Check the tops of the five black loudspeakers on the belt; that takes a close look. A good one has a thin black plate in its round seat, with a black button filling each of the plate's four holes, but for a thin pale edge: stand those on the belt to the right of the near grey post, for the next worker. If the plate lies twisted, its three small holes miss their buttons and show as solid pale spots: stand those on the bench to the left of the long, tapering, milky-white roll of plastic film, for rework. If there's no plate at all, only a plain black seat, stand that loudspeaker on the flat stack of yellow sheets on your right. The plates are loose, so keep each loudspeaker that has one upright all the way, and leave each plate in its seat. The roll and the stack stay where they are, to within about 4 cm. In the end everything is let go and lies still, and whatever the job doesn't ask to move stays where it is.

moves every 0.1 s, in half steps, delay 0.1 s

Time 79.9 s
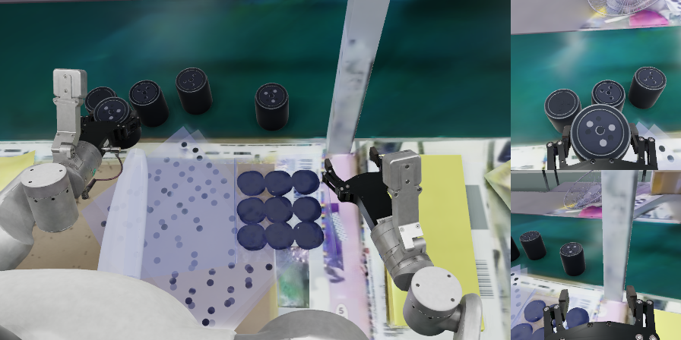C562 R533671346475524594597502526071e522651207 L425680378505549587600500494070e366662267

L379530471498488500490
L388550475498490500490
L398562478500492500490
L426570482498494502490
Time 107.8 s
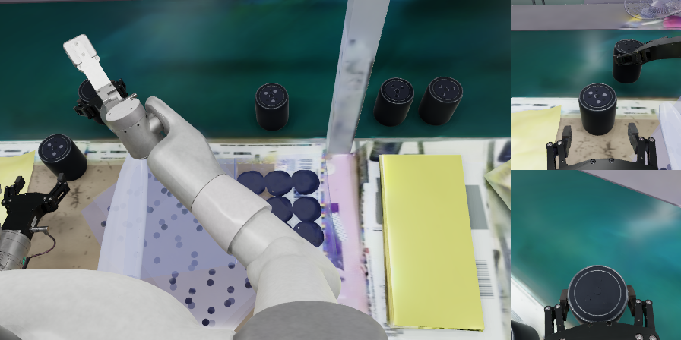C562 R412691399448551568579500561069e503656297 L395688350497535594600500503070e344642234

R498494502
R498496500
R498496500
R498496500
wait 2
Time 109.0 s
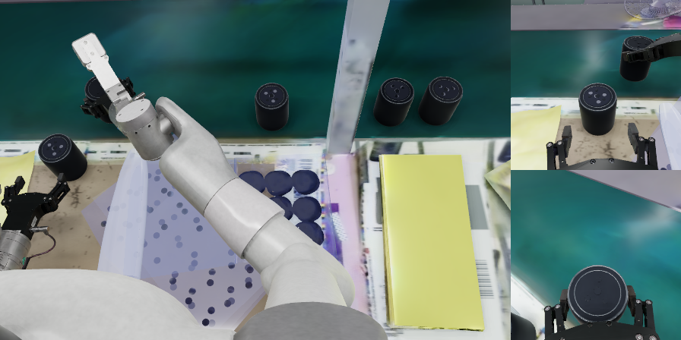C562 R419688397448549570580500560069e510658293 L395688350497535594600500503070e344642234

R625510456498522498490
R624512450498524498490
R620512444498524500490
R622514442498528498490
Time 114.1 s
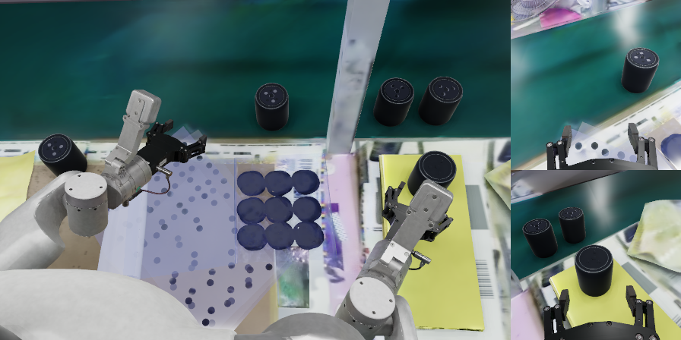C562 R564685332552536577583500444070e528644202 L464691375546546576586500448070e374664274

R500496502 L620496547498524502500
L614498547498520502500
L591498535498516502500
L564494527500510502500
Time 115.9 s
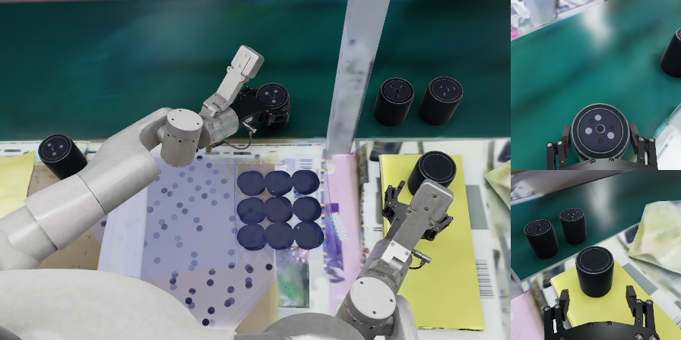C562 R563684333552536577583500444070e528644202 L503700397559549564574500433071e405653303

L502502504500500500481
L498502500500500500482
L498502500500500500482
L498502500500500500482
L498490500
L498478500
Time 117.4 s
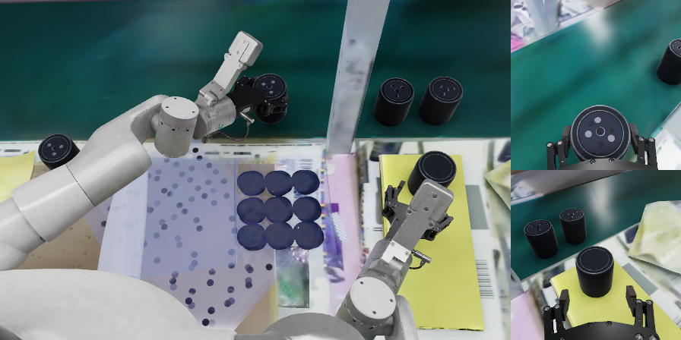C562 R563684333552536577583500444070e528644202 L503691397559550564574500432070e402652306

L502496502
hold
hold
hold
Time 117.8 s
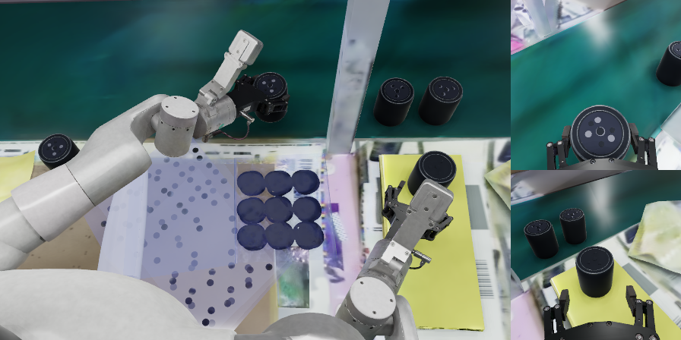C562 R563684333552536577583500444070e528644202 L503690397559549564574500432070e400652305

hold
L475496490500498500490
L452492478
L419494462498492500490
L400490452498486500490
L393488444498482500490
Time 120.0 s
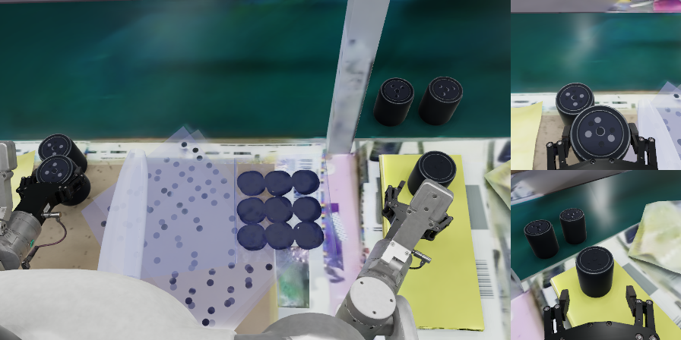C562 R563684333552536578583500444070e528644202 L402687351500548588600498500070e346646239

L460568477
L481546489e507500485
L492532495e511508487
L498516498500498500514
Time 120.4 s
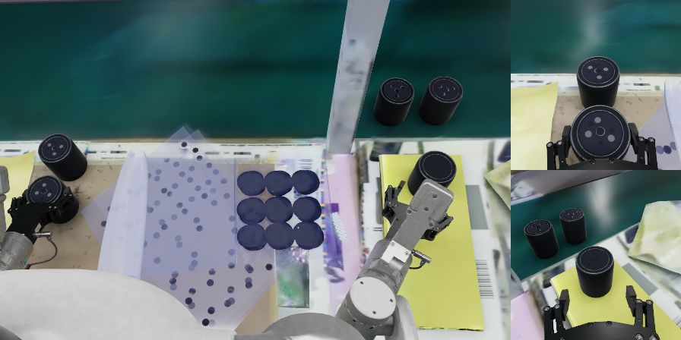C562 R563684333552536578583500444070e528644202 L395698348498550587600500503070e344642235

L500506498
L502504496
L502504496
L502506496
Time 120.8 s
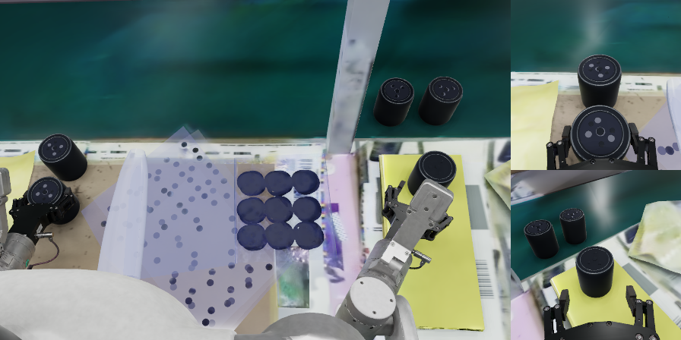C562 R563684333552536578583500444070e528644202 L395699348497549587600500504070e345643234

L502506496
L502504496
L500504498
L500504498
L500502498
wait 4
L501490492
L501480486
L500468470502500500500
L499460456506500500500
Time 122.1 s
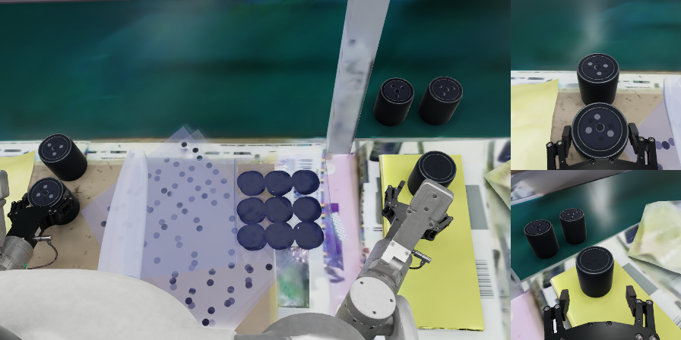C562 R563684333552536578583500444070e528644202 L395696345497549587600500503071e344641232

L501462434514500501500
L501468416518500501500
L504490419514500499500
L503500438510500501500
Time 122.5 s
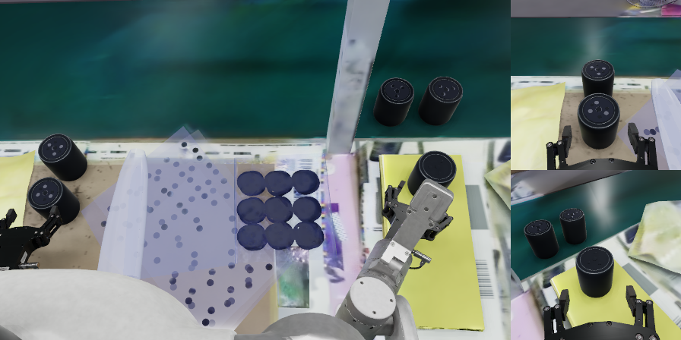C562 R563684333552536578583500444070e528644202 L395688332497539592600500503071e341631226

L499504466
L499504486
L498500498
hold
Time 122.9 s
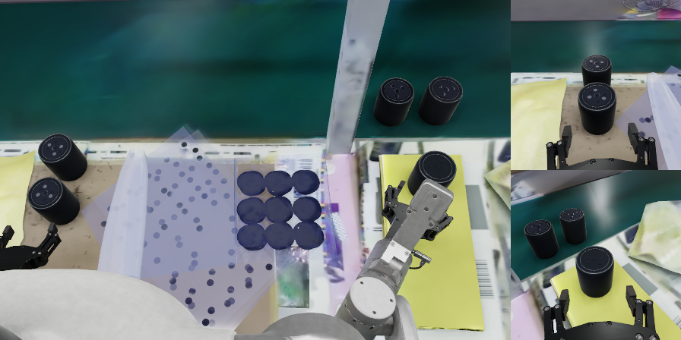C562 R563684333552536578583500444070e528644202 L395688326497536593600500503071e341628223

hold
hold
hold
hold
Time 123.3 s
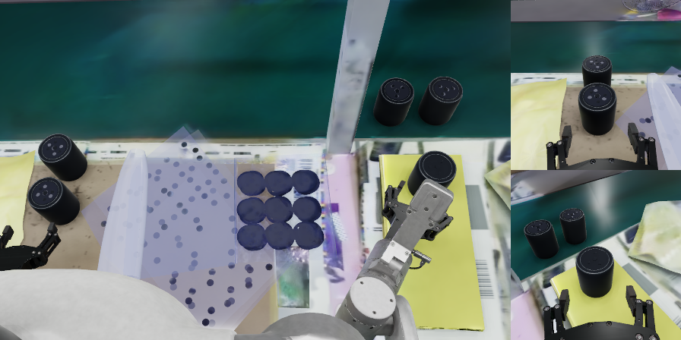C562 R563684333552536578583500444070e528644202 L395688326497536593600500503071e341628223

hold
hold
hold
hold
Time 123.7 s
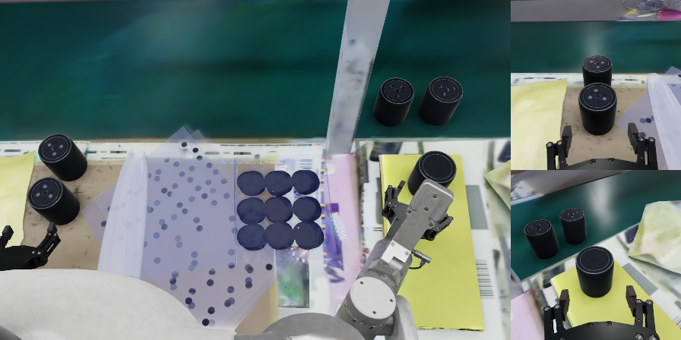C562 R563684333552536578583500444070e528644202 L395688326497536593600500503071e341628223

hold
hold
hold
hold
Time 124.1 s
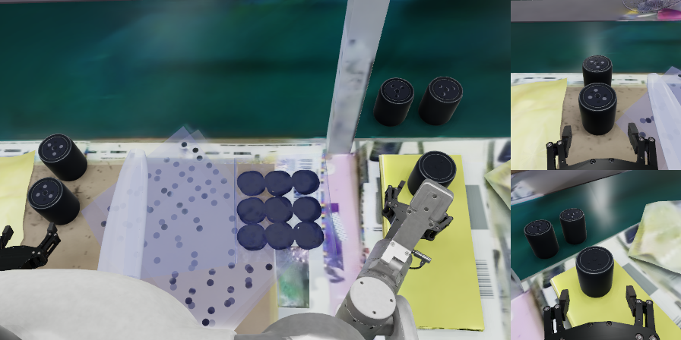C562 R563684333552536578583500444070e528644202 L395688326497536593600500503071e341628223

done
